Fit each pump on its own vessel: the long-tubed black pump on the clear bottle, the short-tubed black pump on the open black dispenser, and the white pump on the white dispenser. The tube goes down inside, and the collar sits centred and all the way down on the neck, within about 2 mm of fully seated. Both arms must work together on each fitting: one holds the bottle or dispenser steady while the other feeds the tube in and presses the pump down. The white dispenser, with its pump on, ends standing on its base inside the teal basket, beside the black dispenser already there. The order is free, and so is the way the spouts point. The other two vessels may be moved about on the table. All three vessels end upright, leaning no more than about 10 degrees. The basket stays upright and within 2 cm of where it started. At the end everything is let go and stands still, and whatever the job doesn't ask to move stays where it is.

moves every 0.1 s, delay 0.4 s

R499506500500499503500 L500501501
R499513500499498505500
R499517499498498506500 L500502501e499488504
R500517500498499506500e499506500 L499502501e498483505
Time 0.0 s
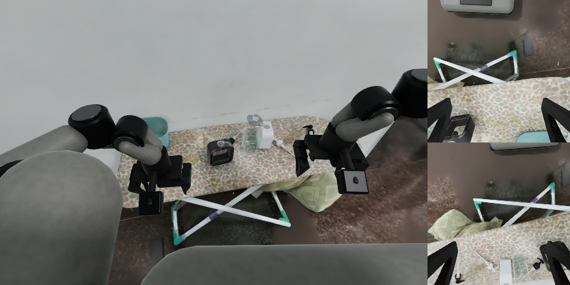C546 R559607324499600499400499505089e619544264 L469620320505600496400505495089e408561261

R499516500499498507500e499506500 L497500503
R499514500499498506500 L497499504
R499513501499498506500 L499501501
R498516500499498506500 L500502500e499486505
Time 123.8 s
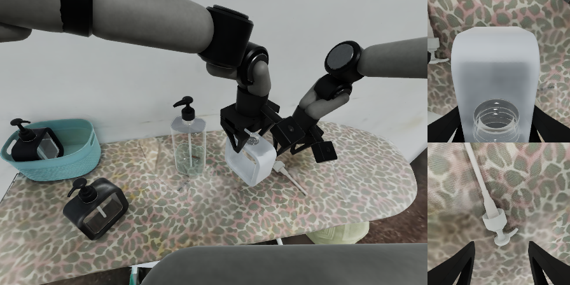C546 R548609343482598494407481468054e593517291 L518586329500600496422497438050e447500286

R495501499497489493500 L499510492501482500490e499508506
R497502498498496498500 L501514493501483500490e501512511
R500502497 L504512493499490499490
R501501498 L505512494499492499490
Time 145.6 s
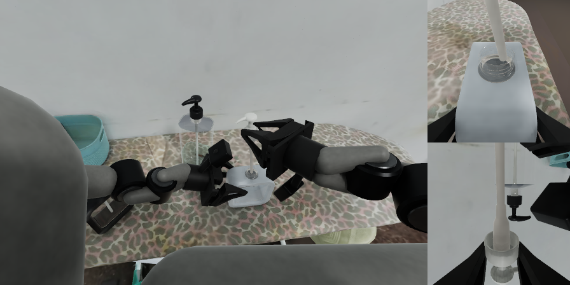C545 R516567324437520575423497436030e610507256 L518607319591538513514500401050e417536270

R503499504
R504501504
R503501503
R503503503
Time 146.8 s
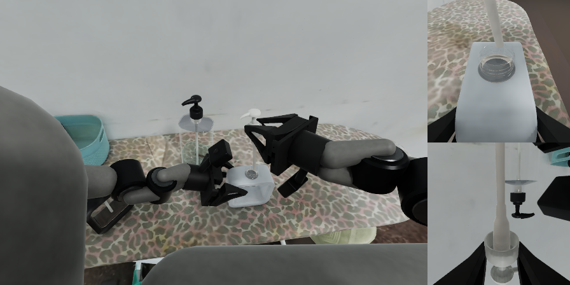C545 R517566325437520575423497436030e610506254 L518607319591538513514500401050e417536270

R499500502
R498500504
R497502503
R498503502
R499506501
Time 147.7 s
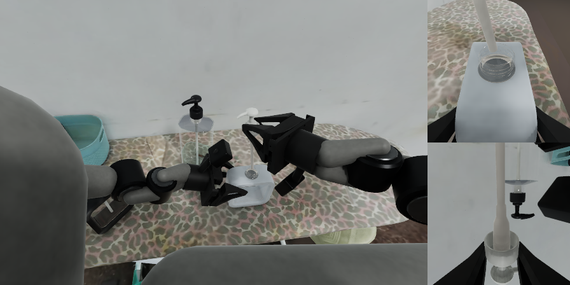C545 R516566326437520575423497436029e609506256 L518607319591538513514500401050e417536270

R500507499
R500507499
R500507499
R500508498
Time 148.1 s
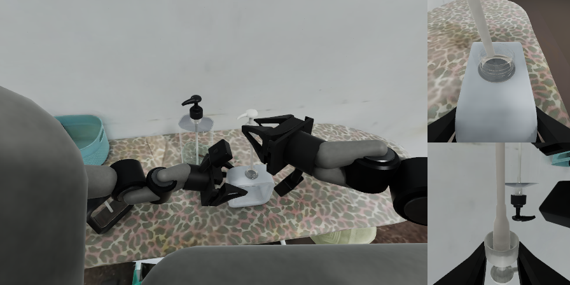C545 R516567326437520575423497436029e609506258 L518607319591538513514500401050e417536270

R501507498
R501507498
R500507498
R500509498
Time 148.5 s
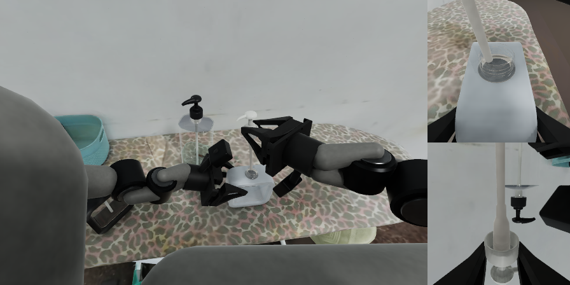C545 R516568327437519575423497436029e609507259 L518607319591538513514500401050e417536270

R500508498
R501506498
R500503498
R500503499
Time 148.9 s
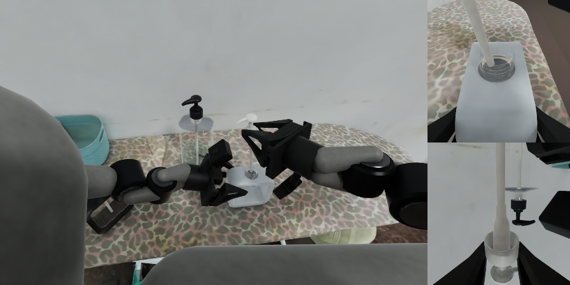C545 R516570326437519575423497436029e609508260 L518607319591538513514500401050e417536270

R500503499
R500503499
R500503499
R500502499
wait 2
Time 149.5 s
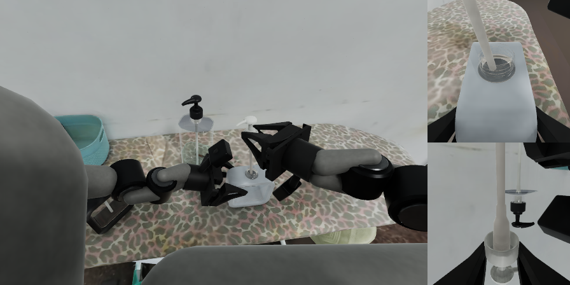C545 R516571326437519575423497436029e609508261 L518607319591538513514500401050e417536270

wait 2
R503503498499500499506
R506506495497500497500
R507507493495500496500
R507505493494500495500
R507504491494500495500
R508504490494500495500
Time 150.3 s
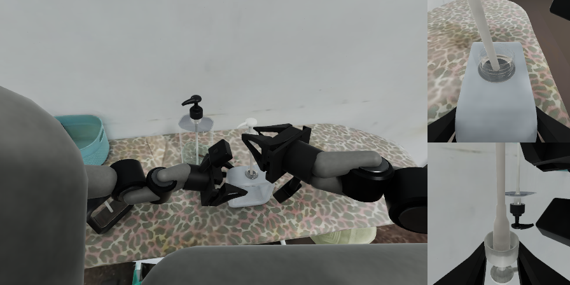C545 R517572325437521575423497436030e609508260 L518607319591538513514500401050e417536270

R508505490494500496500
R507504491495500496500
R506505492496500497500
R505505494497500498500
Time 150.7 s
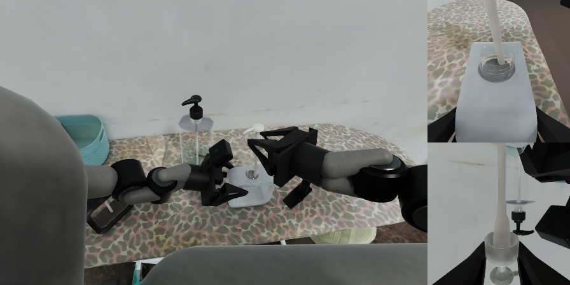C545 R520574323439530573423498436030e609505254 L518607319592538513514500401050e417536270

R503506496497500498500
R502507498e504506498
R500508500499500500500e504508504
R499510500
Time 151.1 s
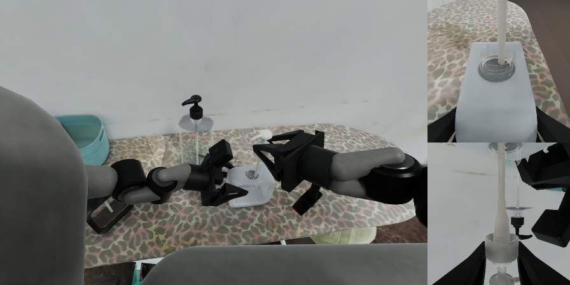C545 R522574320440536572423498436030e610504249 L518607319592538513514500401050e418536270

R498508501
R498507502501500500500
R498506503
R497505502
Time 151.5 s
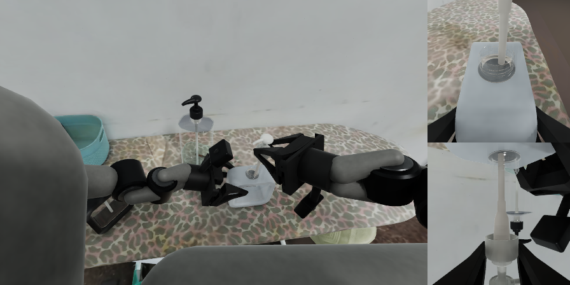C545 R522577320440538571423497436030e610505249 L518607319591538513514500401050e418536270

R498505502
R498505502
R498505502
R498505502
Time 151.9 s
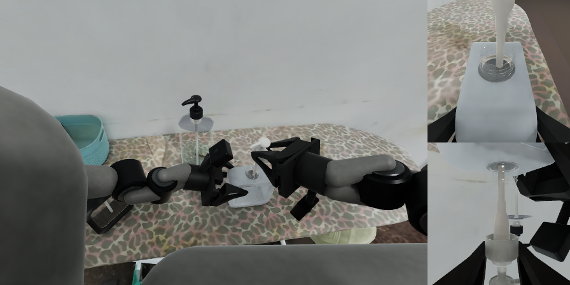C545 R522579320440537571423497436030e610506252 L518607319591538513514500401050e417536270

R499504502
R499504502
R499503502
R499504502
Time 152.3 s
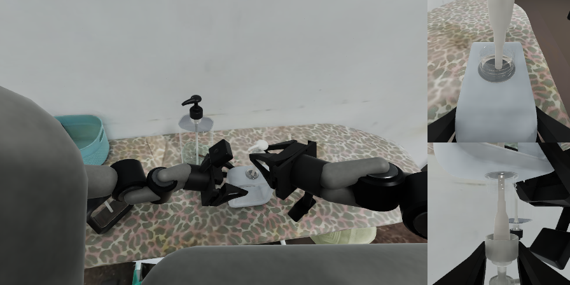C545 R521581320440538571423497436030e610507255 L518607319591538513514500401050e417536270

R499504501
R499504501
R500502501
hold
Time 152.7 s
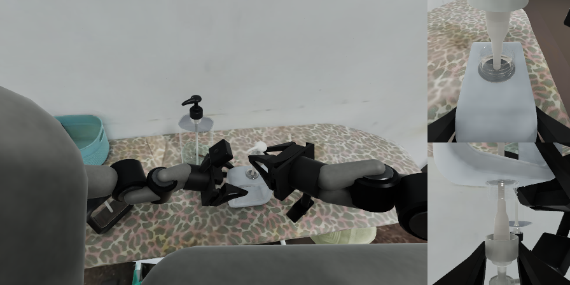C545 R521582321440538571423497436030e610508257 L518607319591538513514500401050e417536270

hold
hold
R500503500500500499490
R500507500499500498490
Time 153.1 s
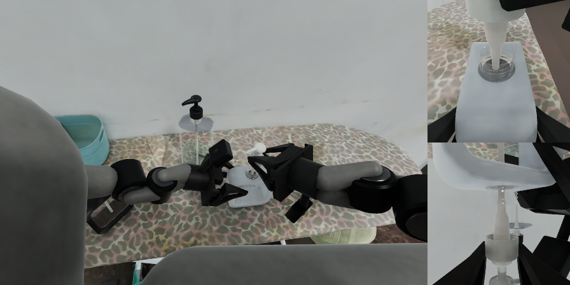C545 R521583321440538571423497436030e610509258 L518607319591538513514500401050e417536270

R500510500
R500510500
R500509499501500501490
R500507498503500503490
R501508497504500503490
R502509496504500503490
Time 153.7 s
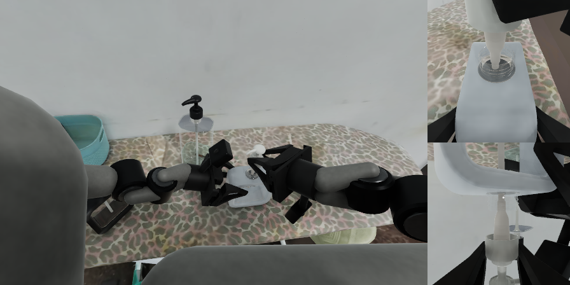C545 R521585321441539571423498436030e610509259 L518607319591538513514500401050e417536270

R502509496503500503490
R501508498
R501508498501500501490
R501508498502500502490
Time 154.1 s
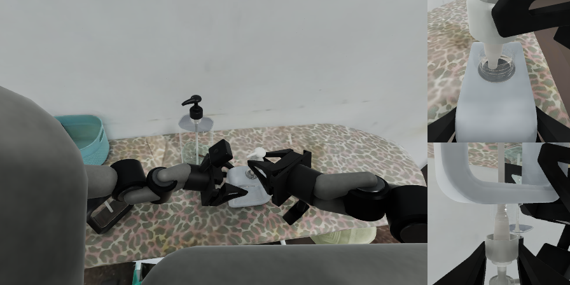C545 R521587321439532573423498436030e610512262 L518607319591538513514500401050e417536270

R501509499
R501510500
R501510500
R501510501
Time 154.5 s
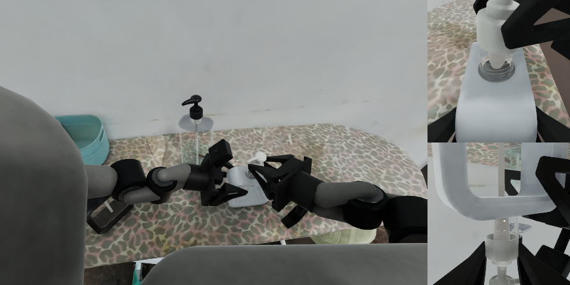C545 R521589320438528573423498436029e610515265 L518607319591538513514500401050e417536270

R500508502
R499507504
R499508502
R499508503497500497490
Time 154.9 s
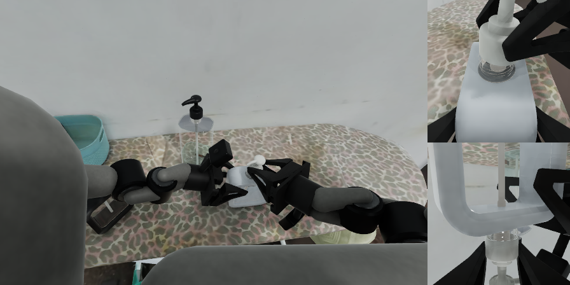C545 R521591320437526574423497436029e610518267 L518607319591538513514500401050e417536270

R499508503496500496490
R500508502496500495490
R501503500497500496490
R503505498495500495490
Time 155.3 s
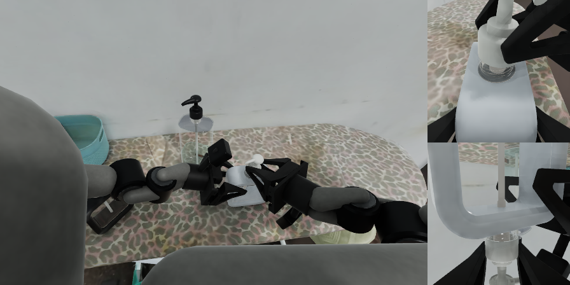C545 R520591321437525574423497436030e609518269 L518607319591539513515500401050e417536270

R505505497494501495490
R504503498496501497490
R503505499498501498490
R502507499
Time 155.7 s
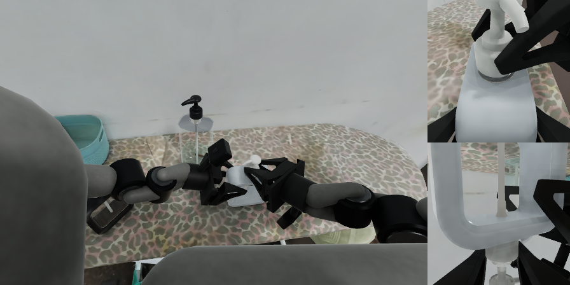C545 R520593322438532572424498436030e609517269 L518607319591539513514500401050e417536270

R501509499498500498490
R502510499498500497490
R502511499497500497490
R502511500497500497490
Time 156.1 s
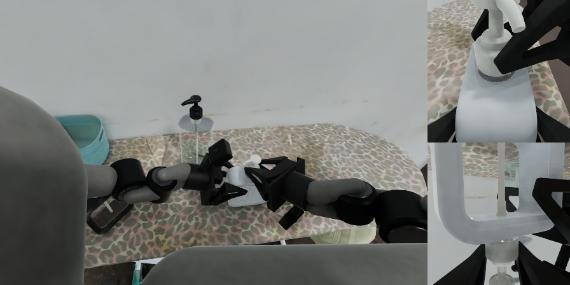C545 R520593321440536571423497436030e609516268 L518607319591539513514500401050e417536270

R502509500
R503508499
R503509498
R503509499
R503507499
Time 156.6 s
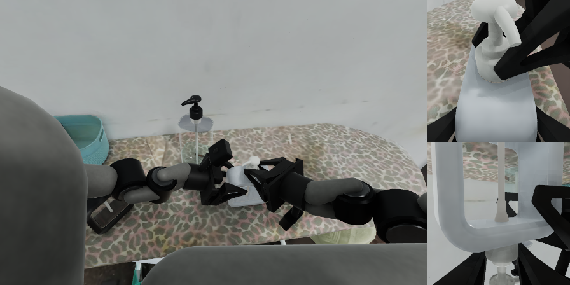C545 R520594321440537571423498436030e609516268 L518607319591539513514500401050e417536270

R503507499
R503507499
R503507499
R503507499
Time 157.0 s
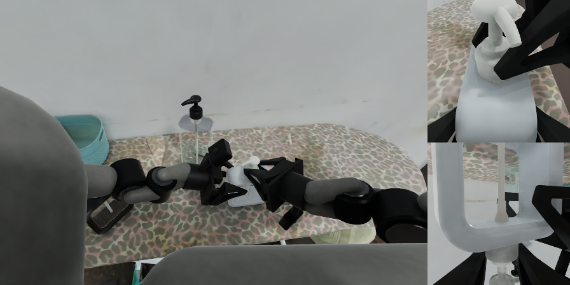C545 R520594322440538571423498436030e609516268 L518607319591539513514500401050e417536270

R503507499
R503507499
R503507499
R503507499
R503507499
R501503500
R500498501
R500499500499500499517
R500500499499500500517
R500500499500500500514
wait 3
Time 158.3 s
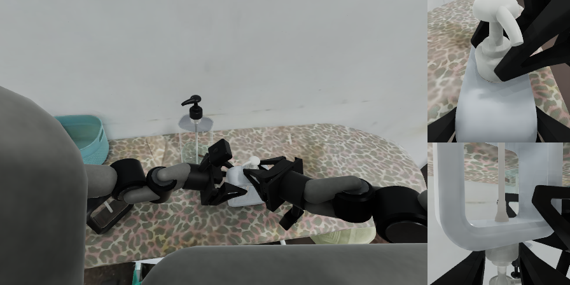C545 R520595322441539570423498436038e609515268 L518607319591539513514500401050e417536270

hold
R503499495 L500501500500500500524
R507497491 L500501500500500500524
R508495488 L500501500500500500518
R506492488
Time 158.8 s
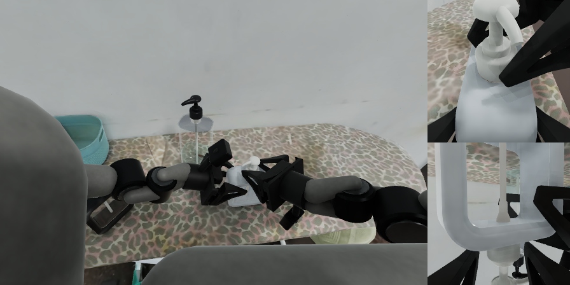C545 R520595322441540570423498436045e609515267 L518607319591539513514500401050e417536270

R506492488
R506493489
R506493489
R503494493
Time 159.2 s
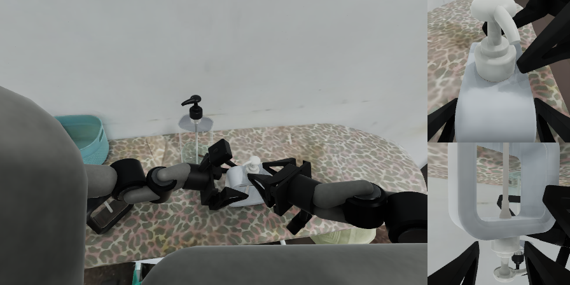C545 R523594319442540571423499437045e610513263 L518607319591539513514500401072e417536270

R503494493
R504493491
R504494491
R503494495498500500500e502498480 L499501500499500505500
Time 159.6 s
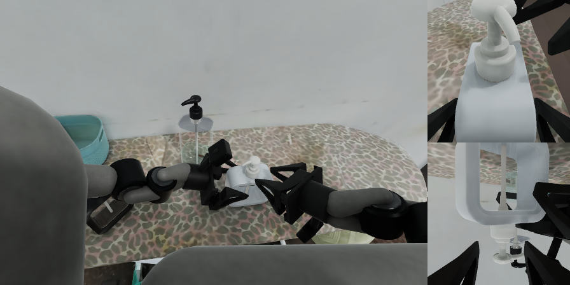C545 R526592314442541570423499437045e611510257 L518607319591539513514500401072e417536270

R502494496496500500500e502498479 L498501500498500509500
R506490499499500501500 L499497500499500510500
R509490499502500501500 L498497501500500511500
R510488501504500501500 L497498501499499511500
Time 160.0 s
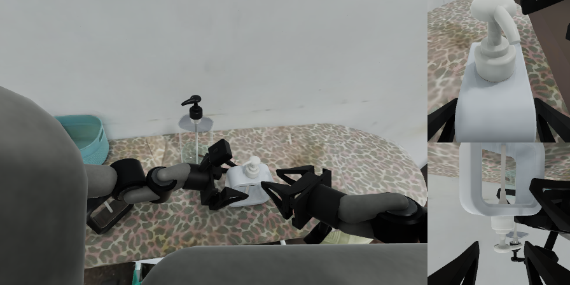C545 R529591311442541570423498437045e611509251 L518607319591540513514500401072e418535270

R505492500 L498497502500499507500
R501495500 L499498501500500509500
R498498499 L497500500498500515500
R497498499 L499495501499500517500
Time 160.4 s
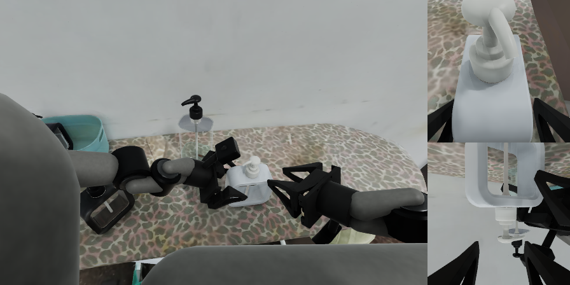C545 R532588311442542570423498437045e612507243 L517607319584553511513500401072e418530270

R497499499 L500493501500500517500
R497498499 L499495501499501517500
R498500499 L500496501499501517500
L500495501499501516500
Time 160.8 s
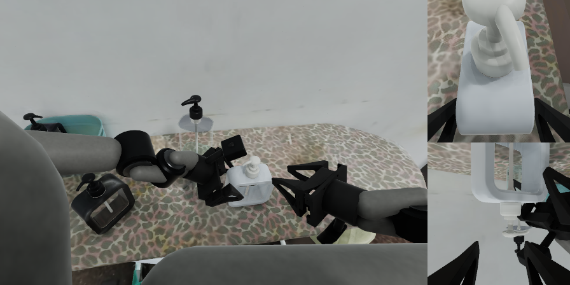C545 R533586311442541571422499437045e612507240 L514608319573568510514499401072e420525271

L501494501499501516500
L500495502500501517500
L501495502500501517500
L501497503500500510467
